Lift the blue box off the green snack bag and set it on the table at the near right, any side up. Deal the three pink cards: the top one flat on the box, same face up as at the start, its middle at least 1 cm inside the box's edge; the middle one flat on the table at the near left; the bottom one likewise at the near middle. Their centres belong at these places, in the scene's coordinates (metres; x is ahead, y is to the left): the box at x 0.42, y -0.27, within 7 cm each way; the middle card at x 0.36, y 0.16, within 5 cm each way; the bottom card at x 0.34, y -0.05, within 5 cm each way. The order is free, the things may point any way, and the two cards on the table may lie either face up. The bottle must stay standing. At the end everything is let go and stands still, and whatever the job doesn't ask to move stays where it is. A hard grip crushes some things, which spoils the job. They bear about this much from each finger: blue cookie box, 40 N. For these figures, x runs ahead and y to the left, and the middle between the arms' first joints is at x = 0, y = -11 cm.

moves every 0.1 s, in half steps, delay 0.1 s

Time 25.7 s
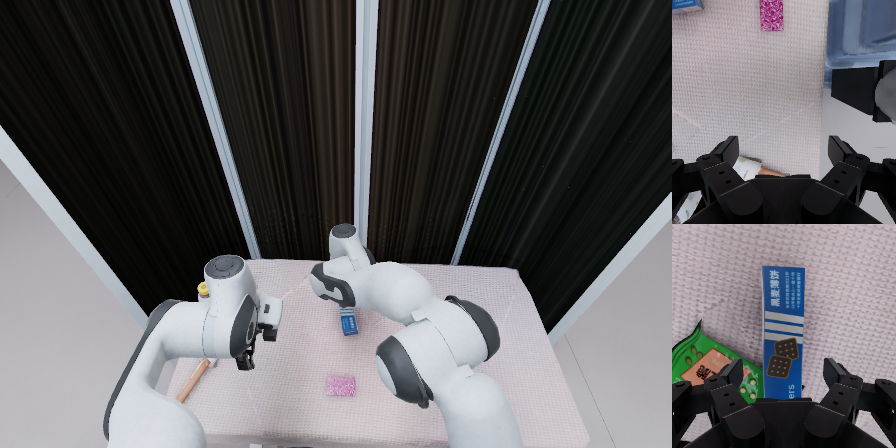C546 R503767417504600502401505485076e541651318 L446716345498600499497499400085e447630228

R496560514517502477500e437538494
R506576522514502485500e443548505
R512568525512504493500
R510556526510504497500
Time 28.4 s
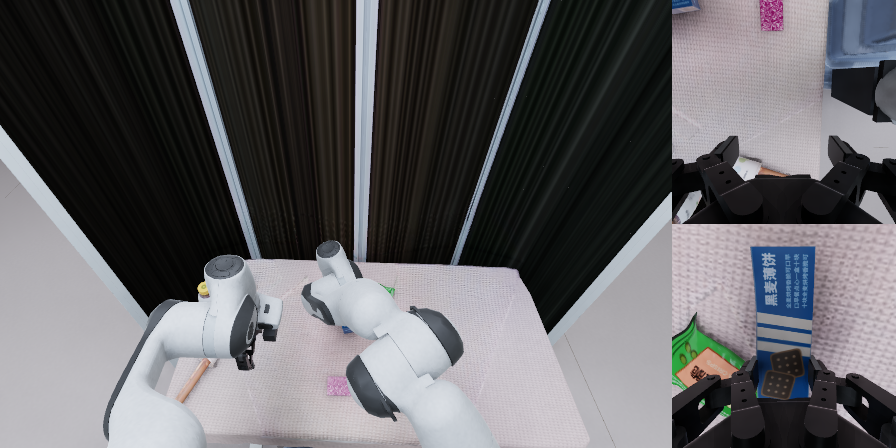C546 R503777421516598512402517488044e528658315 L446716345498600499497499400085e447630228

R499392487
R503414480493500499500
R508446477491500500500
R510470476492500498500
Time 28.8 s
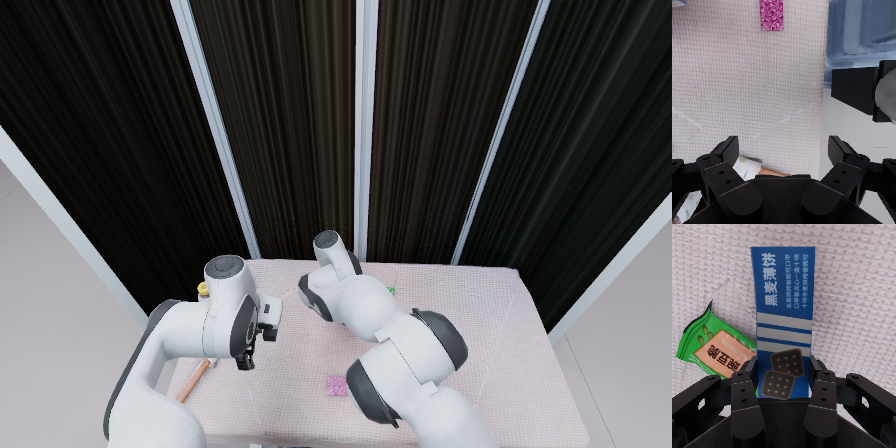C546 R502766422515598514402517488044e528655312 L446716345498600499497499400085e447630228

R511482475492500498500
R510482476492500498500
R507482480494498497500
R506480485
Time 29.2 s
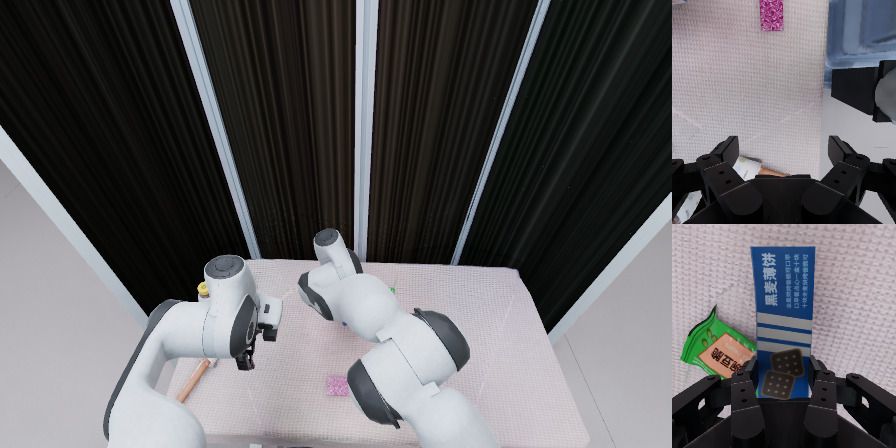C546 R503766421516598511402517488044e529654312 L446716345498600499497499400085e447630228

R504484491
R503492494
R502498496
R501504497
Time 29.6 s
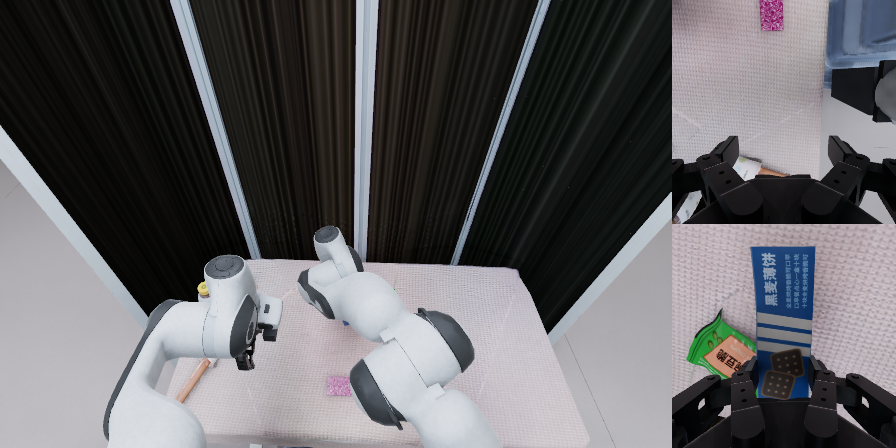C546 R503763419516598510402517487044e530652311 L446716345498600499497499400085e447630228

R500506500
R498504501
R498502504
R496502505
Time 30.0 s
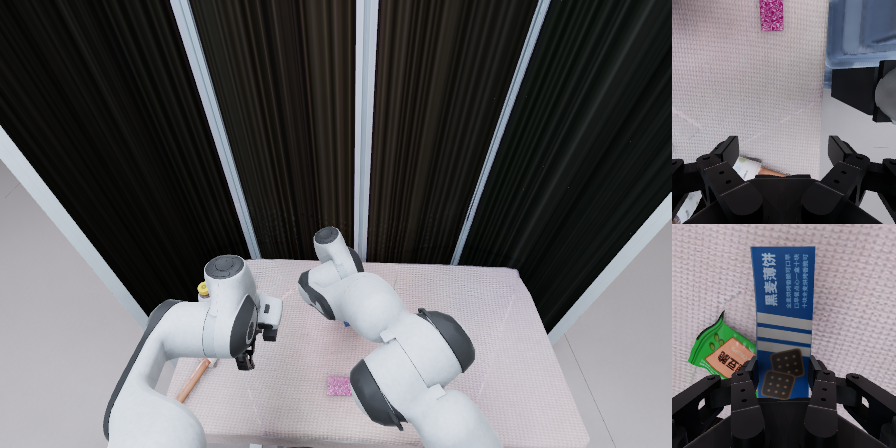C546 R503763418517598510403518486044e530652311 L446716345498600499497499400085e447630228

R496502505
R497502506
R498502505
R498500505
R498500505
R498500505
R498500505
R498500505
R498502505
R500502504
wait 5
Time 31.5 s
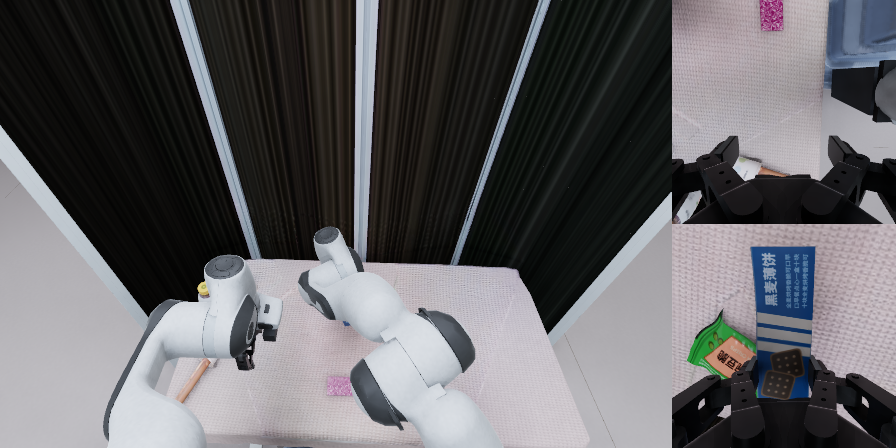C546 R503763419516598510402518487044e531651311 L446716345498600499497499400085e447630228

R519504480499502503500
R539506459498504504500
R559506437497506506500
R573502417495506507500
R577494406494506510500
R563488416496504509500e534436446
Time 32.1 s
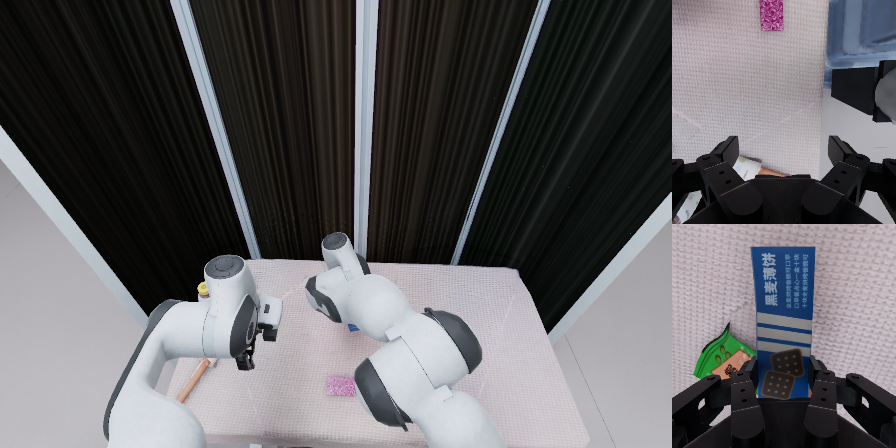C546 R510766415516598509402517489044e532649309 L446716345498600499497499400085e447630228

R564486413496504509500e536438443
R564488411494504510500
R566494401494504513500
R555494414494502513500
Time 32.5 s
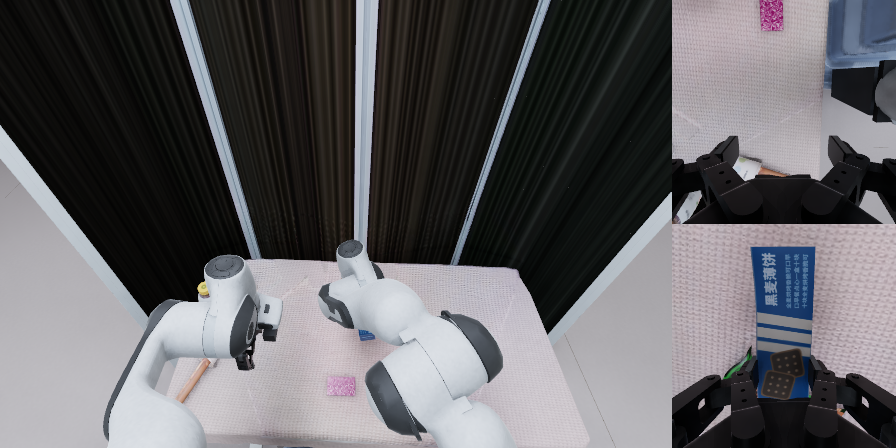C546 R519766406515599508401515492044e537642304 L446716345498600499497499400085e447630228

R556494413494502515500
R557494410494502515500
R562496403494504515500
R550496414496504514500
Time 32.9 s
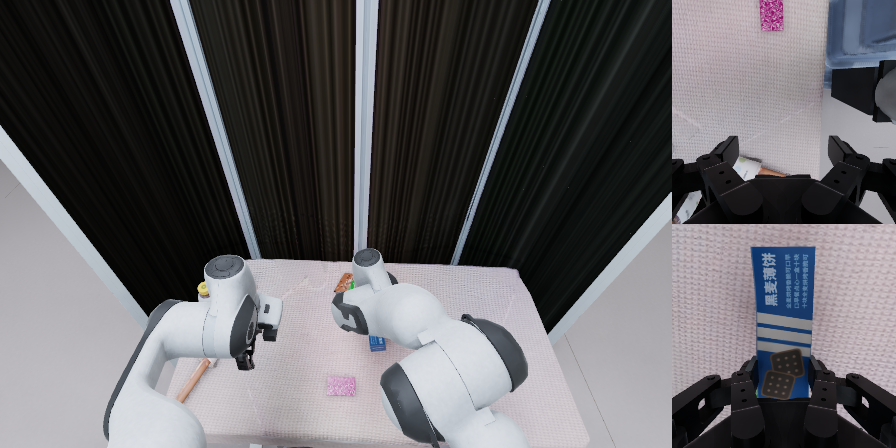C546 R528766397512599506401512494044e542637300 L446716345498600499497499400085e447630228

R554496412496504514500
R554496409496502514500
R563498404494502515500
R551496416495502512500
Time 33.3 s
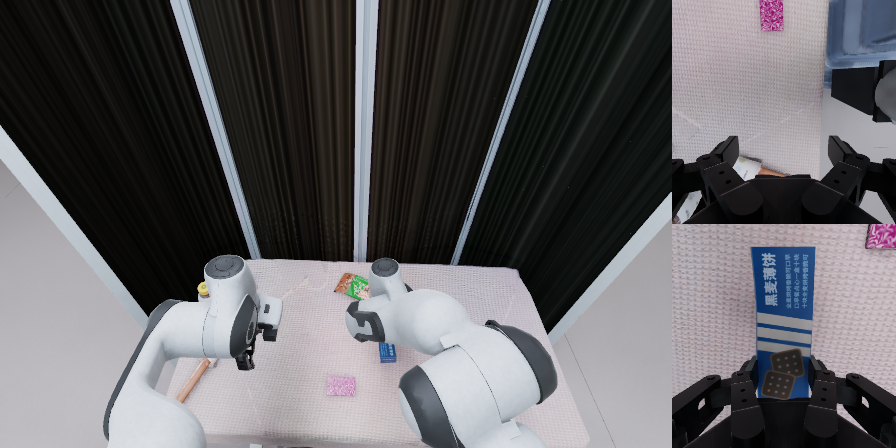C546 R537767387508600504400508498044e549632295 L446716345498600499497499400085e447630228

R551506416495502512500
R554514417496502514500
R557524415494502515500
R552522425495502512500
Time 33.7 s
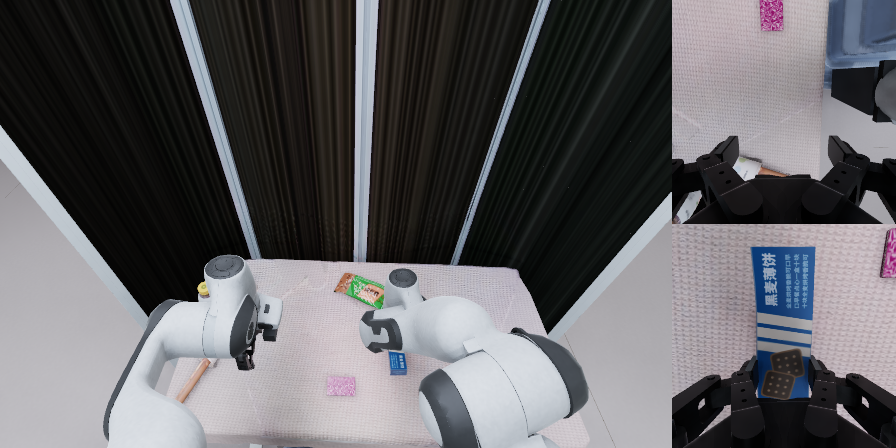C546 R545769378505600502400505500044e555629292 L446716345498600499497499400085e447630228

R537530440497502511500
R520534454499500510500
R510538465498500508500
R508540470498500505500
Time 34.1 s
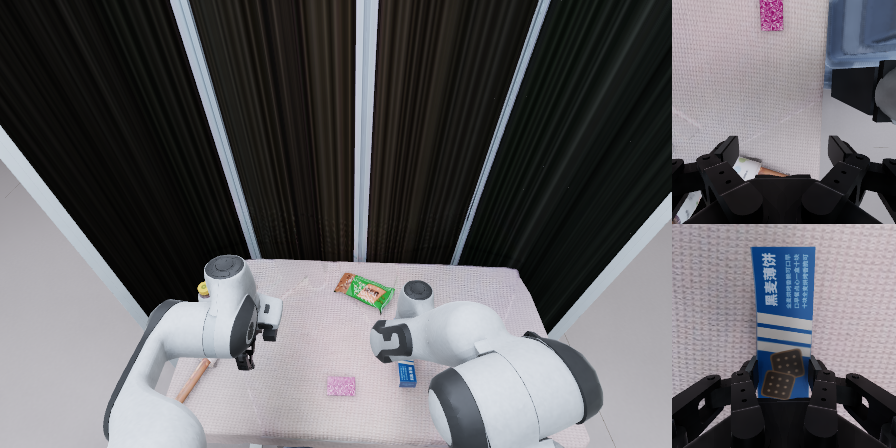C546 R549773373503600501400503501044e557628292 L446716345498600499497499400085e447630228

R510540476
R510538481
R511536482
R511532482
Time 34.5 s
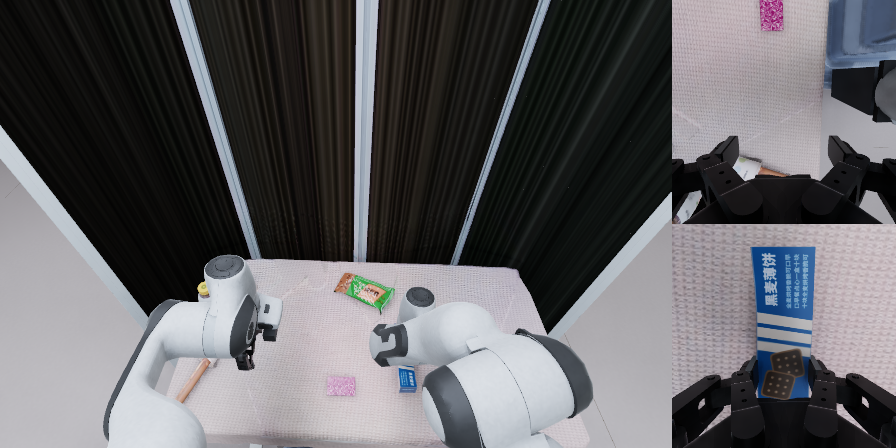C546 R550777371502600501400502501044e555629293 L446716345498600499497499400085e447630228

R511530482
R511530482
R509524483
R508518486
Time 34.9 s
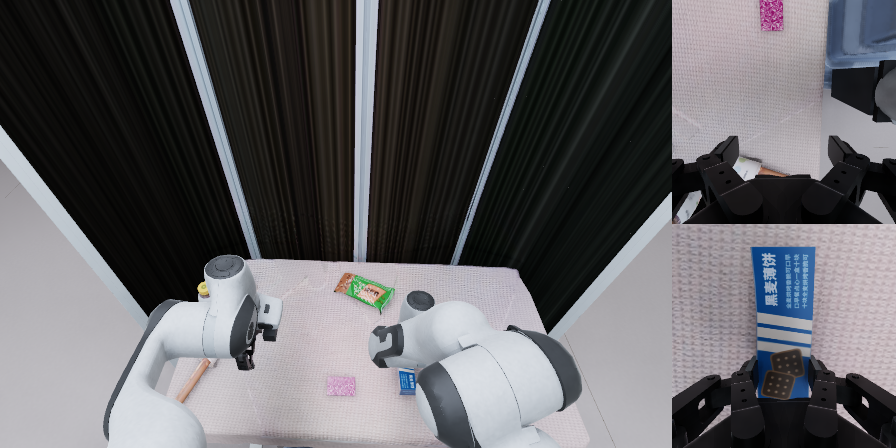C546 R550780370502600501400502501044e554630295 L446716345498600499497499400085e447630228

R506512487
R505510488
R505508488
R505508488
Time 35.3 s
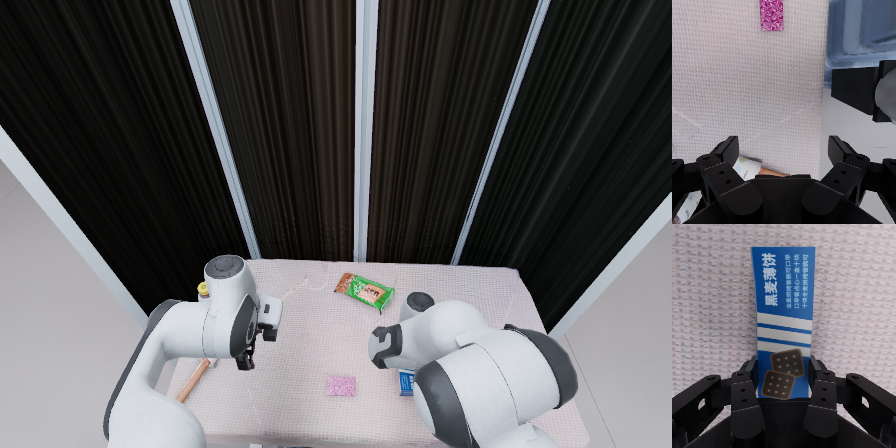C546 R551781370502600501400502501044e553631296 L446716345498600499497499400085e447630228

R505508488
R505508488
R504506491
R502506492
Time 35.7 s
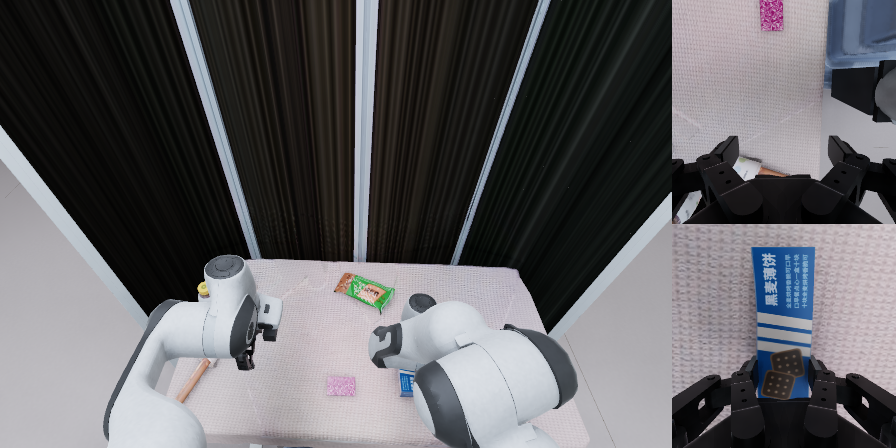C546 R551781369500600501400500501044e553631296 L446716345498600499497499400085e447630228

R503504494
R503504494
R503504494498500501533
R503504494498500501533
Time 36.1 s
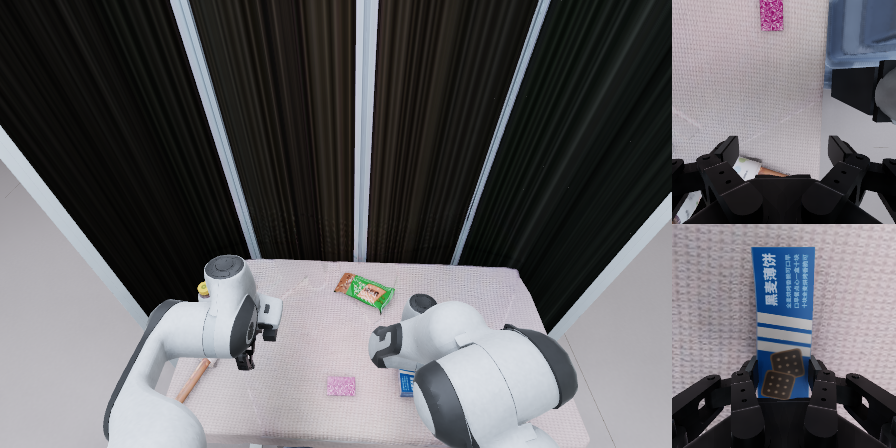C546 R551781369500600501400500501045e553631296 L446716345498600499497499400085e447630228

R502504495498500501530
R498498505500500500521
R494492513503500501513
R492492514
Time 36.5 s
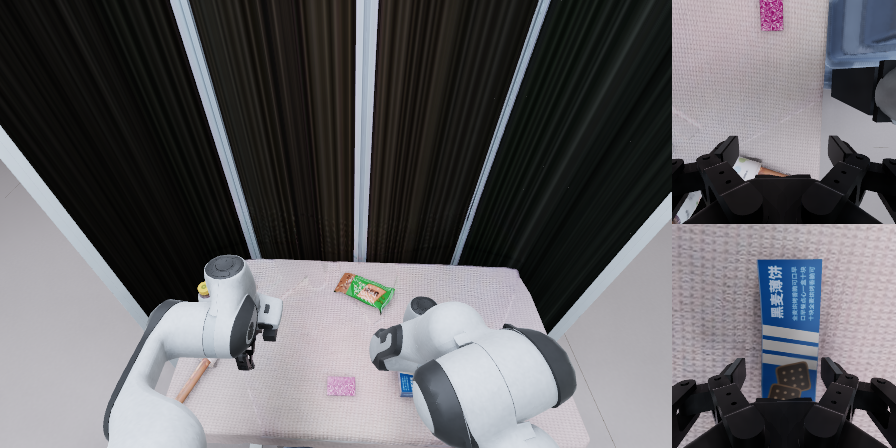C546 R552783367501600499400501501076e553631296 L446716345498600499497499400085e447630228

R494492513
R494494510
R496496505
hold
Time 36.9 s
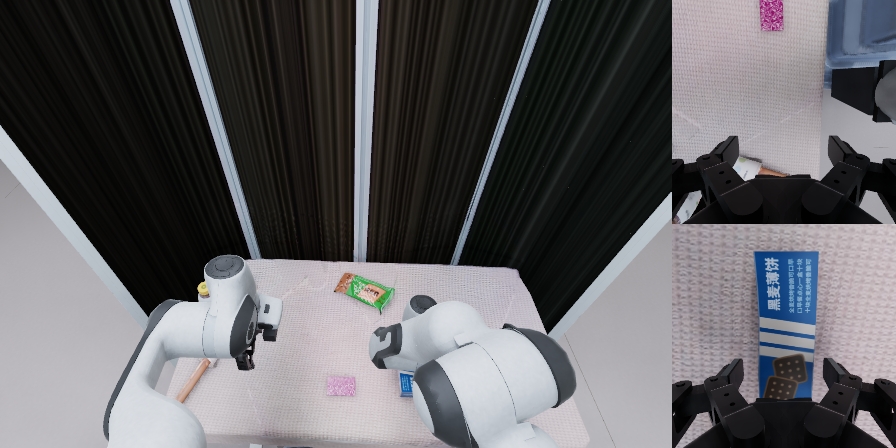C546 R551782369500600500400500500076e553631296 L446716345498600499497499400085e447630228

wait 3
R499482498 L519518501
R499466498 L537536504
R501438497 L559556506500500500488
R503414494 L575570510502498499488
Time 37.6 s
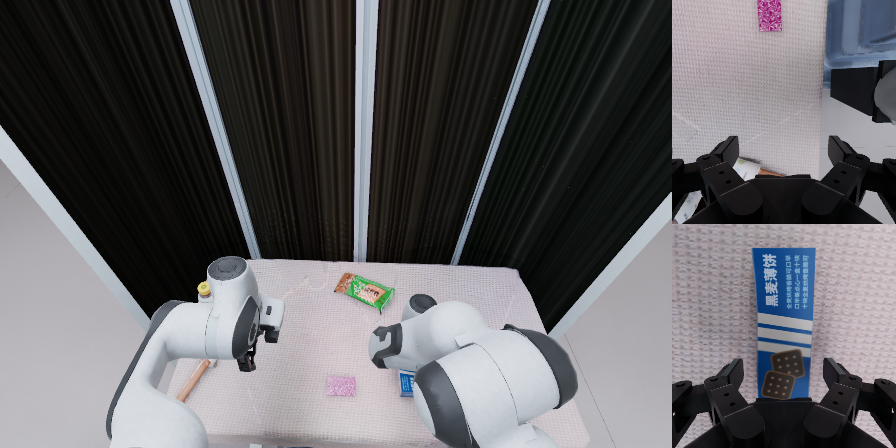C546 R551779370501600502400501500076e555630294 L449718345498600498496498400081e447629229

R506398485 L581576514502496499492
R504418479495502503500 L561558511
R515422469494498506500 L560556512502496496493
R527428459495494503500 L562558516502496496492
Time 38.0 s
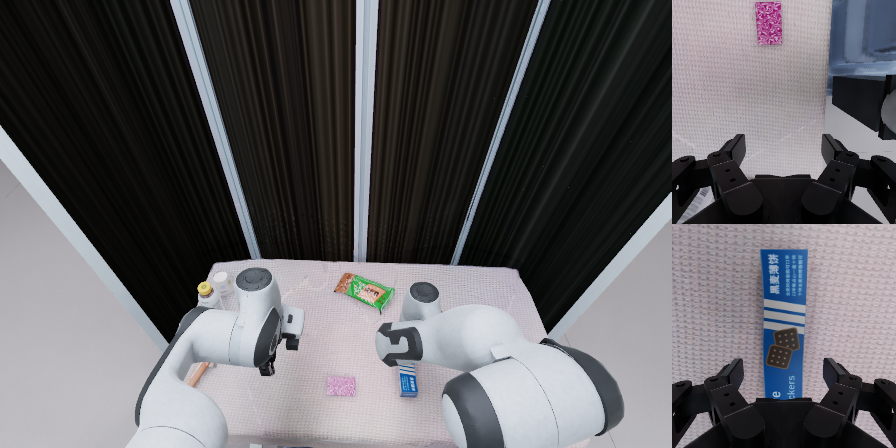C546 R551767371501600503400501499076e564625286 L458728346497600498496498400070e447627234

R539426455494492501500 L571564515502496496495
R532442459496494500500 L559552510
R545448454497488502500 L561556511501496497492
R561456449496480500500 L565560514502496496492
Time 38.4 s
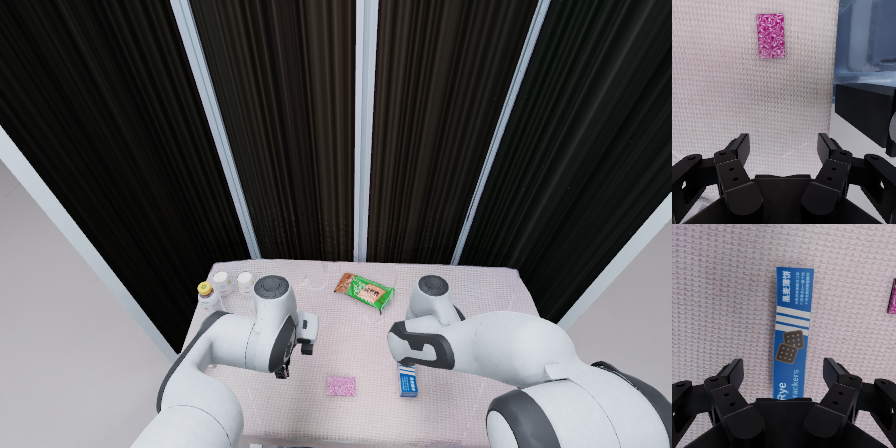C546 R554759369501600502400501495076e574623279 L465735346498600498497498400064e448626239

R575460441496474500500 L574568513502496496495
R564468450496478500500 L559554510
R566470446497476502500 L563558510501496497493
R571470443497472502500 L565560514502496496493
